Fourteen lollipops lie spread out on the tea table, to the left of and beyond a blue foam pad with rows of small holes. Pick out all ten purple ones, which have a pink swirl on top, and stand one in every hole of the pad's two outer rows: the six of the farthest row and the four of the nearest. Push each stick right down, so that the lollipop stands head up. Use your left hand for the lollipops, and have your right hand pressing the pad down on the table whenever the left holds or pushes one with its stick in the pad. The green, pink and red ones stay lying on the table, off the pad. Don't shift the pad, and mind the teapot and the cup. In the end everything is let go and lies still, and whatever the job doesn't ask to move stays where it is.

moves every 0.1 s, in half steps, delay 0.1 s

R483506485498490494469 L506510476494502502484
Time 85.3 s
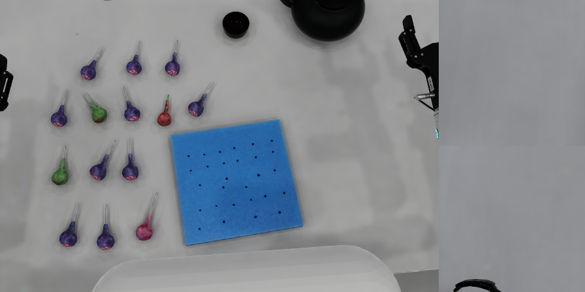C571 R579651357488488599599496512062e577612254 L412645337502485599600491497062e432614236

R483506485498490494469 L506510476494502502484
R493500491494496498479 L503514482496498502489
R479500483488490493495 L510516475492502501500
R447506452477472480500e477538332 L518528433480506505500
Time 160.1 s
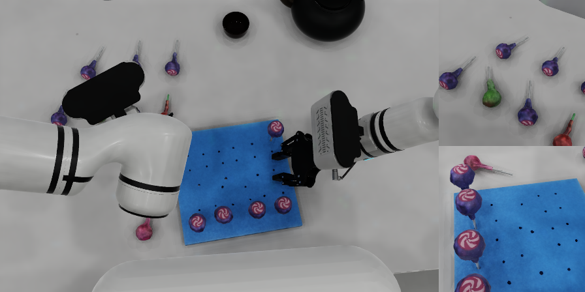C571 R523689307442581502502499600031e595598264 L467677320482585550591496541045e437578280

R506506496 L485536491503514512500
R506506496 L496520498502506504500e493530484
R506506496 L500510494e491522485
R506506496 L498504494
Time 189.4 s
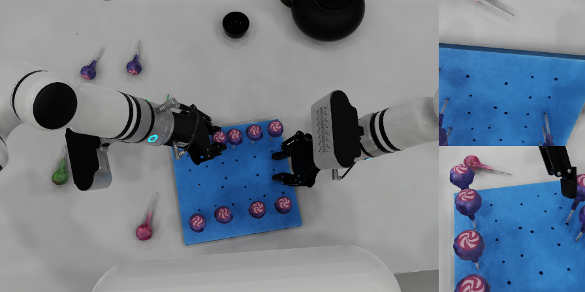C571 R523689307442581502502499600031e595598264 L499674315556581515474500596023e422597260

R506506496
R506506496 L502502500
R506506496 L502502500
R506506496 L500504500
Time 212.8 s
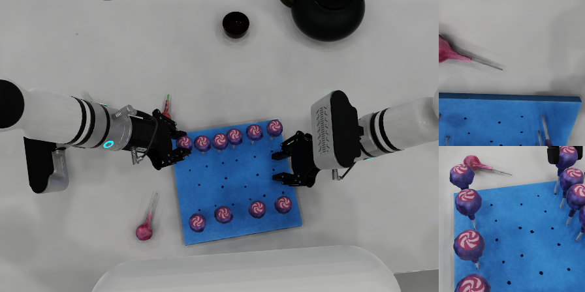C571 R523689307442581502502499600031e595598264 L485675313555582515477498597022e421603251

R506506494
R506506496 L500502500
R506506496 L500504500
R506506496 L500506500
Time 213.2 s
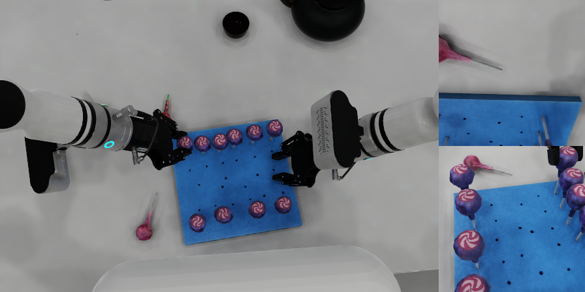C571 R523689307442581502502499600031e595598264 L485675313555582515477497597022e422604251

R506506494 L500506500
R506506494 L500506500
R506506496 L498508498
R506506496 L498508498
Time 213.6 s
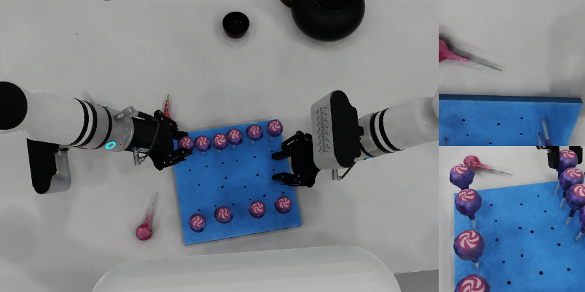C571 R523689307442581502502499600031e595598264 L486676314556582515477497597022e422604251

R506506496 L498510500
R506506494 L498506500
R506506494
R506506496
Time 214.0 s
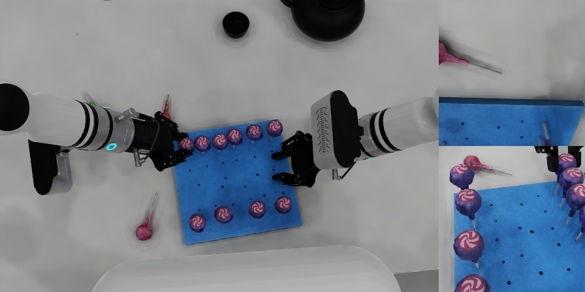C571 R523689307442581502502499600031e595598264 L486677314556582515477497597022e422604251

R506506496
R506506494
R506504494
R506506496
R506506496
R506506496 L498500500500500500516
R506506496 L500500500500500500516
R506506496 L496492498500500500512
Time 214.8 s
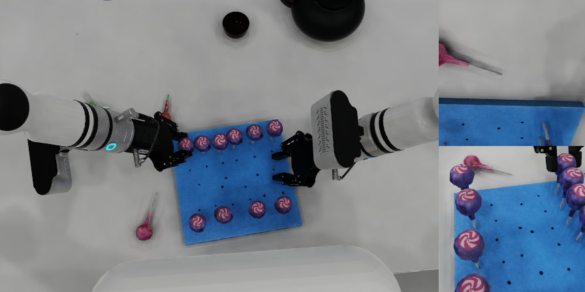C571 R523689307442581502502499600031e595598264 L485677314555582515477497597030e422604251

R506506496 L492484497
R506506496 L478468495
R506506496 L468456492
R510486495 L454448491
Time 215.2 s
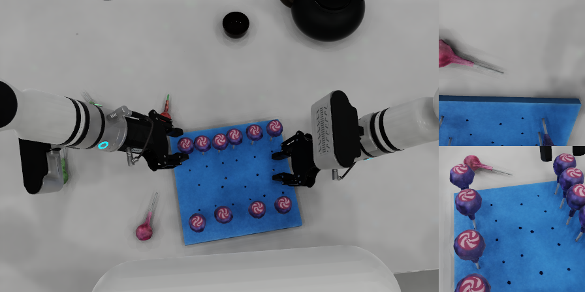C571 R523689307442581502502499600031e595598264 L483673313555582515478497597036e419603251

R514468495 L447446487
R526444498 L447454489
R538432500 L451464487
R536444500 L464476492
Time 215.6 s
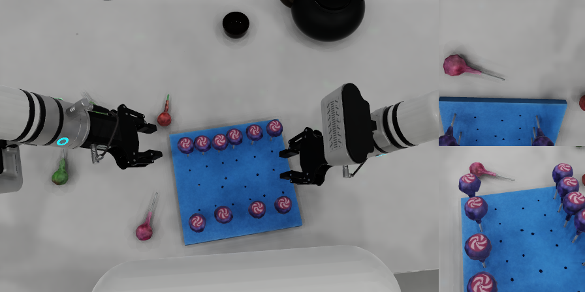C571 R526681307442582501502500600031e600594263 L474663310555582515478497597036e412599248

R528462500 L474484494
R514482497 L488490497
R506494500 L494496498
hold
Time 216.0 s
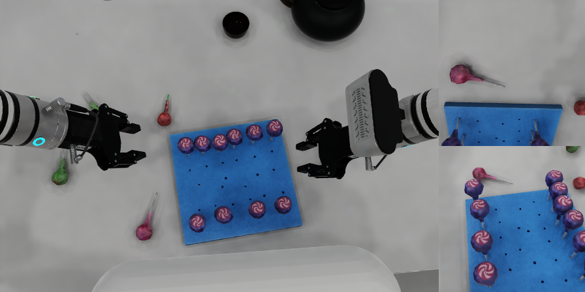C571 R531675307442582502502499600031e605590262 L469660309555582515477497597036e409598247

hold
hold
hold
hold
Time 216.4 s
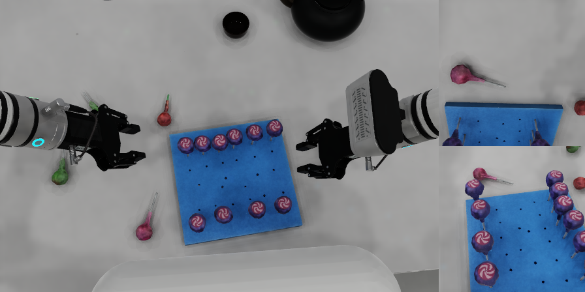C571 R531675307442582501502500600031e605590262 L469660309555582515477497597036e409598246

hold
hold
hold
hold
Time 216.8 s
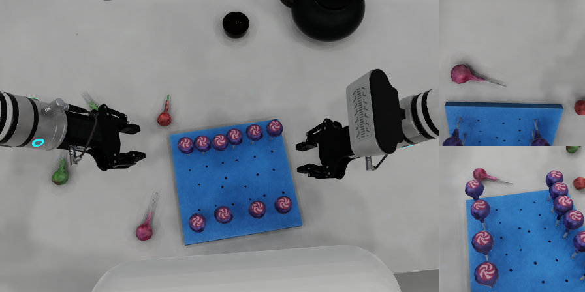C571 R531675307442582501502500600031e605590262 L469660309555582515477497597036e409598246

hold
hold
hold
hold
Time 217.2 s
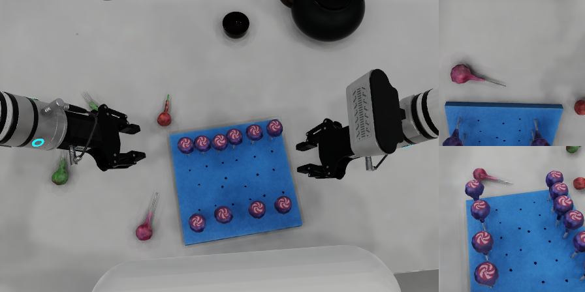C571 R531674307442582501502500600031e605590262 L469660309555582515477497597036e409598246

done
